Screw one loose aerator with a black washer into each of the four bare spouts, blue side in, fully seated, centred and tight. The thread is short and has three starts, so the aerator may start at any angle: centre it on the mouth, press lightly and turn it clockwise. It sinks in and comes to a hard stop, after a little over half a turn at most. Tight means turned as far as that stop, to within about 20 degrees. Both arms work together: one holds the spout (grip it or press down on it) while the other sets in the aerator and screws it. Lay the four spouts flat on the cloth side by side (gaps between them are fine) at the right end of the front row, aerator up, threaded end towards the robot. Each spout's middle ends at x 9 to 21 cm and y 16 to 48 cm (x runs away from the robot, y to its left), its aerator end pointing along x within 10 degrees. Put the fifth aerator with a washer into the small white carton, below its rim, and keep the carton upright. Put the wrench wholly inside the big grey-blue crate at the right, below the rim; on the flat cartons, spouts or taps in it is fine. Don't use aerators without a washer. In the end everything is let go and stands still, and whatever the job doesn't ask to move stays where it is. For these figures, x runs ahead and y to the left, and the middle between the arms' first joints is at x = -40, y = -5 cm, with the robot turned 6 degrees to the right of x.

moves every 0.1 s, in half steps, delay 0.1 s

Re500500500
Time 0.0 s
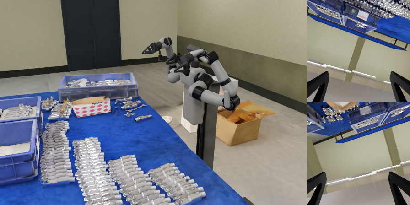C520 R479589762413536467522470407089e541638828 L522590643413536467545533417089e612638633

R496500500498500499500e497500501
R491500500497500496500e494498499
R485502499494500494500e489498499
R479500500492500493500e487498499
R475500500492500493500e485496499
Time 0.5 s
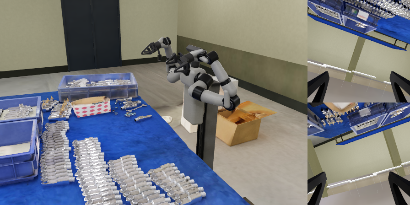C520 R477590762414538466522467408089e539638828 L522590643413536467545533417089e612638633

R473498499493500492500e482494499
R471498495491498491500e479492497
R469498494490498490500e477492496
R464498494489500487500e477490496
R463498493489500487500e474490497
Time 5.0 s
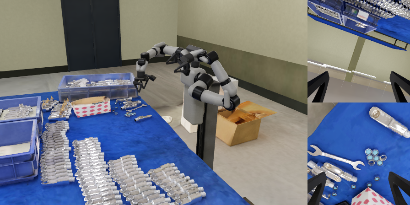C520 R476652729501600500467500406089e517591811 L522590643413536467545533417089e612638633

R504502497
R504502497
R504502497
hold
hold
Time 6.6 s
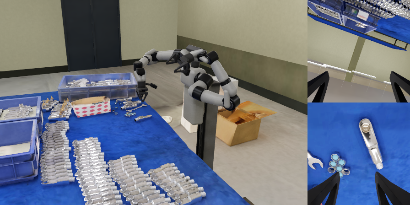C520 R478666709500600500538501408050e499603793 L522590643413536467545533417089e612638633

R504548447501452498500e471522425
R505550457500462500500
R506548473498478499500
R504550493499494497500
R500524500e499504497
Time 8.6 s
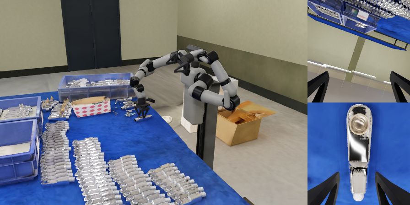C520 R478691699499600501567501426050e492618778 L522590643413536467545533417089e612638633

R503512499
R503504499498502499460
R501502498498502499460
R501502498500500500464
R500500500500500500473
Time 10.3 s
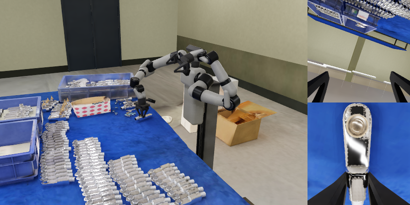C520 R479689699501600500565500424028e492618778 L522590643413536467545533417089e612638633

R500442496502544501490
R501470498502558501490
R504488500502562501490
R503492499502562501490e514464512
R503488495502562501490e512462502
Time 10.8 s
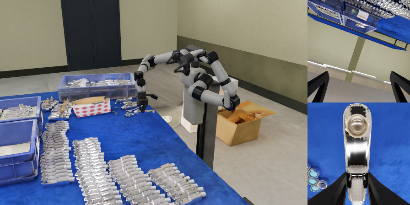C520 R479680697501600500523500403028e494609783 L522590643413536467545533417089e612638633

R503486490499562502490
R504490489499562502490
R505496491500562500490
R507498492500560500490
R509496487498558499490
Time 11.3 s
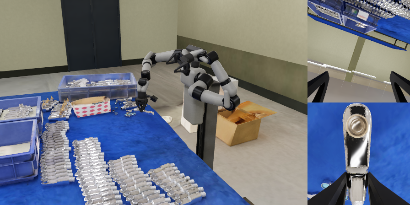C520 R479678696500600501464501407028e495604782 L522590643413536467545533417089e612638633

R510498485498560499490
R509502487500560500490
R513504484500558500490
R511506483500560500490
R511506483498558499490
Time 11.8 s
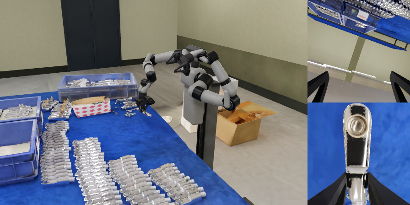C520 R481679694500600501419501441028e493607774 L522590643413536467545533417089e612638633

R506504481497556501490
R503510486500554500490
R505514487499552497490
R507516488498544499490
R501514487499548502490e499502465
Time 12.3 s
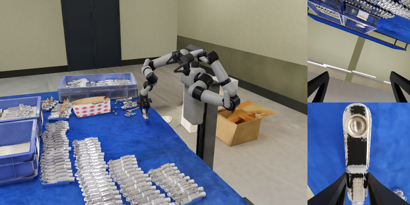C520 R483683692501600501401502483028e491615764 L522590643413536467545533417089e612638633

R499522486498538504490e503498470
R499536486497528501490e505496475
R495536493499514502490
R493524496
R496512491e507474488
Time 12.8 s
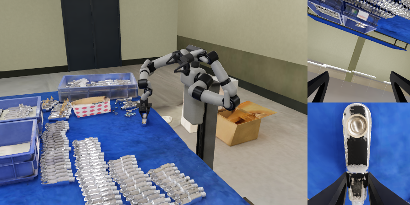C520 R483690691502600501400502504028e491615760 L522590643413536467545533417089e612638633

R496514495e509464484
R494502499
R494496494
R498498495
R498498495
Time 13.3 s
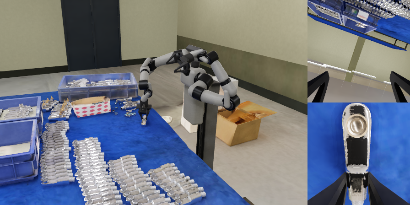C520 R483692691500600501400500504028e492611758 L522590643413536467545533417089e612638633

R498498495
R497498496
hold
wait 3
R500500500500500500515
R500500500500500500515
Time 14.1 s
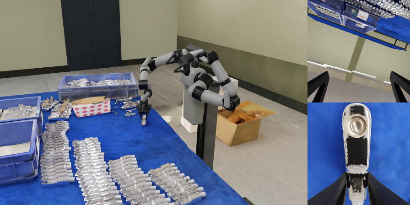C520 R482692690500600500400500504028e492611758 L522590643413536467545533417089e612638633

R500500500500500500514
hold
hold
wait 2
R502482501
R500462500
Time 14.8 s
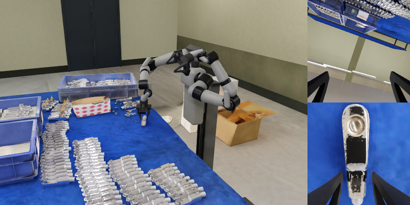C520 R483692690500600500400500504042e493609758 L522590643413536467545533417089e612638633

R476444514502494501500e515438510
R452434529502488501500e521418523
R409456553501482507500
R394482567500478504500
R389498581503476504500
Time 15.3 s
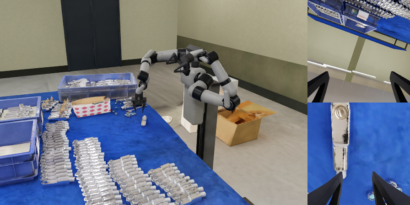C520 R472681695501600499400501493042e496597762 L522590643413536467545533417089e612638633

R385492576501476503500
R383486572500476504500
R385492576503478504500
R392498575502478501500
R394498572501478503500
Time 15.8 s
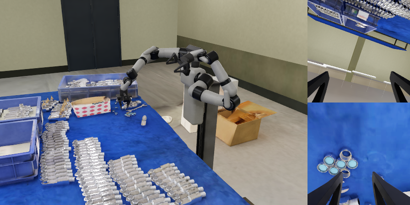C520 R444680713501600499405500470042e499592771 L522590643413536467545533417089e612638633

R424524556502484501500
R451542535500490500500
R484550509
R499546497
R499524493
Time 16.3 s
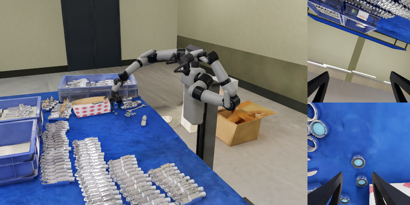C520 R430687724501600500408501460042e496598772 L522590643413536467545533417089e612638633

R495506497
R494498499
R494498499
R494498499
R494498499
R496498498
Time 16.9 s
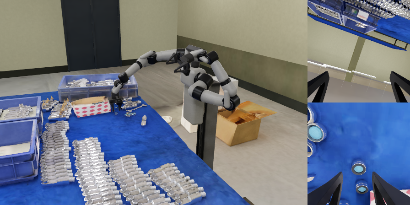C520 R430689724501600500408501460042e496600771 L522590643413536467545533417089e612638633

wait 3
Le500500500
L498500499503502499500e498500499
L495502497505502498500e496500498
L492502493510504499500e495500497
L491500495513506498500e493500496
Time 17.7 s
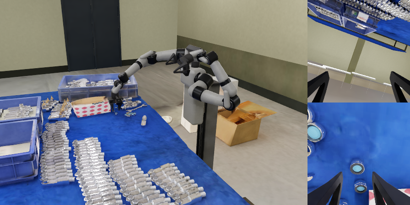C520 R430689724500600500408500460042e496600771 L521591642413538468545534417089e612638633

L490500492516508500500e490500492
L489500491519508499500e489500491
L487500491522510498500e489500491
L486498492523510499500e487498491
L484500491524512497500e485498490
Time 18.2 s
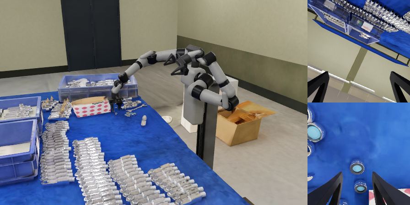C520 R430689724500600500408500460042e496600771 L518593640413545480541544420089e609638631

L482498492527514497500e483498489
L480498491529514498500e482498488
L479498493530514499500e481500489
L479498493533516498500e479498488
L476496494536516497500e479496488
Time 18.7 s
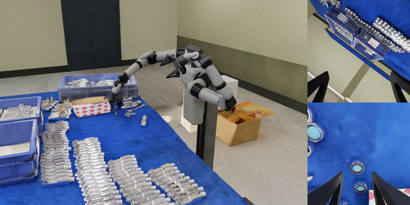C520 R430689724500600500408500460042e496600771 L512595638415552503535561429089e605638628

L475496495536516497500e477496487
L474496497537516495500e475496488
L472496496540518494500e475496488
L471496498540518494500e475494488
L470498500540518494500e474494490
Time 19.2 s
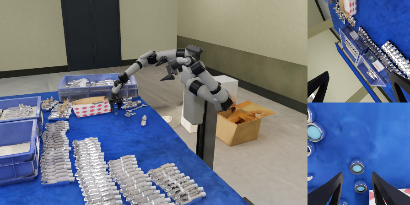C520 R430689724500600500408500460042e496600771 L504597636422552534531580448089e599636625

L470498504538518493500e474494490
L468498505539518492500e471492491
L468498508542518491500e471492491
L467500509542516489500e472492494
L466502511541516488500e472490494
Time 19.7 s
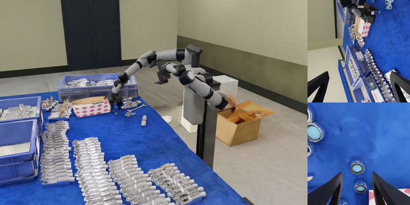C520 R430689724500600500408500460042e496600771 L496600638435543563534590474089e592634622

L465506513539516487500e472488494
L465506515537516486500e471486495
L465508517536516484500e472486496
L468510521536514484500e473486499
L469514524535512483500e476486498
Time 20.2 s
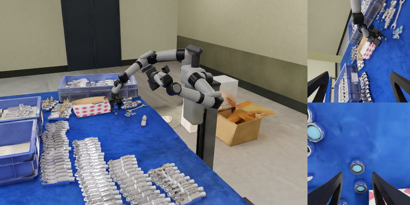C520 R430689724500600500408500460042e496600771 L487606642452526584546589499089e585632621

L468520526534512480500e475484500
L469524527532512479500e476482503
L473524528530510478500e477482504
L476526528526508478500e480482503
L477530529525508475500e479482505
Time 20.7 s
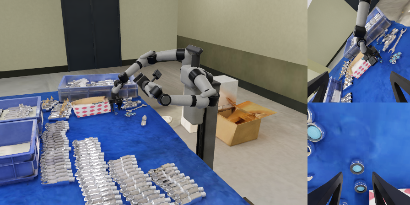C520 R430689724500600500408500460042e496600771 L479615650466510593565574516089e579628621

L480534528523508474500e481482506
L484536530522506476500e483480506
L488538530518504476500e485480506
L492540527516504475500e487480507
L494540524515504476500e487480507
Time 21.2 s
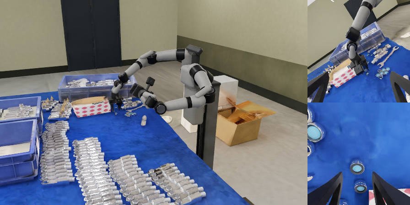C520 R430689724500600500408500460042e496600771 L476628658473499596582552523089e575623623

L498544524513502475500e489482508
L504542523511502476500e492482507
L504542518508500477500e492480507
L504542514506498476500e492482507
L507540513505498478500e494484506
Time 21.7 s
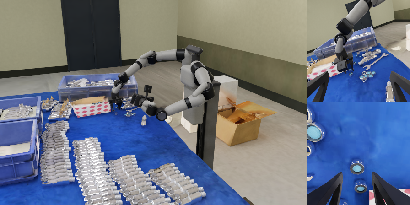C520 R430689724500600500408500460042e496600771 L478641664475496597592528525089e573619624

L509538509504498480500e494484506
L510538508503498481500e494486506
L511534506502498483500e494488506
L509530505501498485500e495488504
L508528502501498487500e497488505
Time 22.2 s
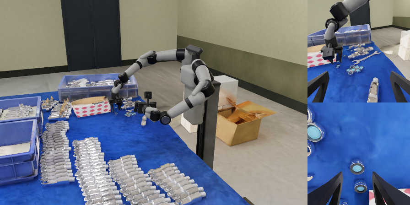C520 R430689724500600500408500460042e496600771 L482653666474497597596510526089e572615626

L506524501501498487500e497490505
L507518499501498489500e498490504
L505512498499498493500e499492502
L503510499498498495500e499494502
L498504499e499496502
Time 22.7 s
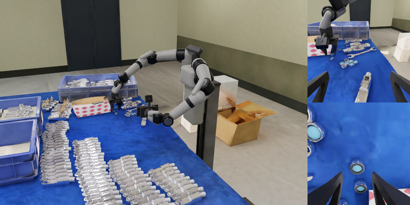C520 R430689724500600500408500460042e496600771 L485658667473499596596501527089e572614627

L496502498e499498502
L496500498
hold
hold
hold
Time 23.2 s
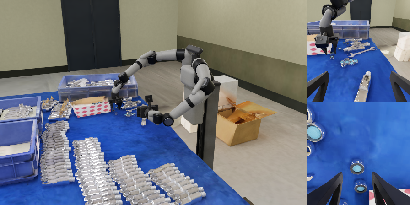C520 R430689724500600500408500460042e496600771 L485659667472500596596500528089e572613627

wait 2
R499508502
R500516504
R500522504
R500522504
R501522503
R503522499
R503520499
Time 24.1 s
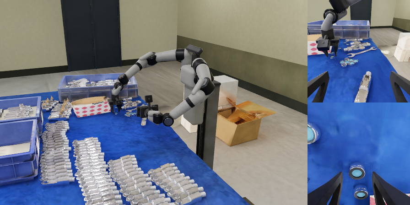C520 R429693724500600500408500460042e495602771 L485659667472500596596500528089e572613627

R502516501
R499510502
R499508502
R502506501500500500493
R502504501500500500493
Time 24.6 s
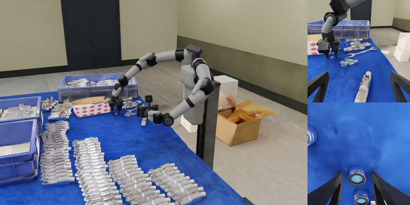C520 R429696724500600500408500460040e494604771 L485659667472500596596500528089e572613627

R502504501501500498486
R502502501501500498486
R502502501500500500486
R502502501500500500487
R500500500500500500488
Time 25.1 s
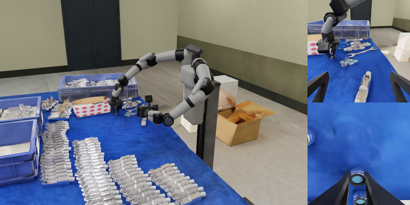C520 R429696724500600500408500460021e494604771 L485659667472500596596500528089e572613627

R501500498500500500493
R502500501500500500493
R500500500500500500493
hold
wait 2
R500480500 L500500500500500500460
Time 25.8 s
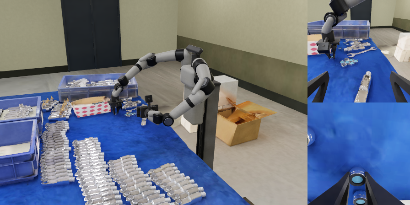C520 R429696724500600500408500460021e495603771 L485659667472500596596500528089e572613627

R500458500 L500500500500500500460
R507420495495496502490 L500500500500500500471
R509392491490494506490 L500500500500500500491
R526402478472480514490
R543424464456470522490
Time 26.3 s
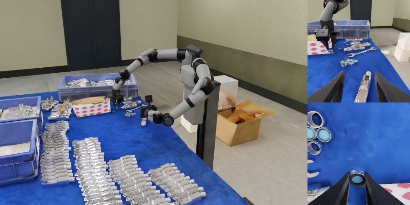C520 R432680720497600493411494455021e498596776 L485659667472500596596500528044e572613627

R552450467452468521490
R550460471453468522490
R551464466451468523490
R552470463451466523490
R552478464453466522490
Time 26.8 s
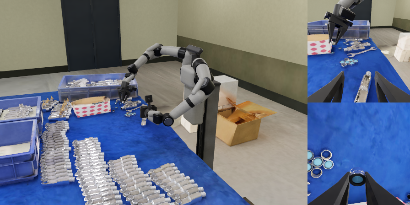C520 R445667708487584448434453441021e507590794 L485659667472500596596500528044e572613627

R556488465454466521490
R558488461453466520490e494538524
R559490459453466520490e487544516
R557492458450466520490
R558490457450464520490
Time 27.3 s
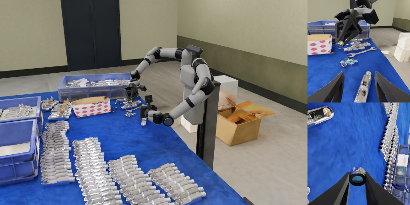C520 R459662698494552415465419453021e506598799 L485659667472500596596500528044e572613627

R560494453452464521490 L496500511
R556494453452466521490 L494500524
R554496456455466519490e472602494 L492500535
R552498460458468518490e483648511 L493498537
R544508474467478509490 L495498538
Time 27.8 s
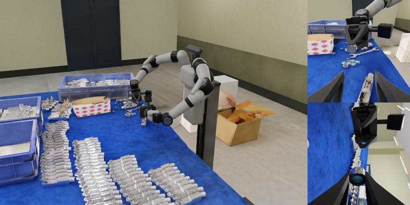C520 R473658686518513402496401486021e500615797 L482659670470500595595500530044e571613627

R539524487478484502490 L494498536
R523512492490490501490 L498498524
R506494494496496500490 L502498513
R504496497 L503500504
L503500504
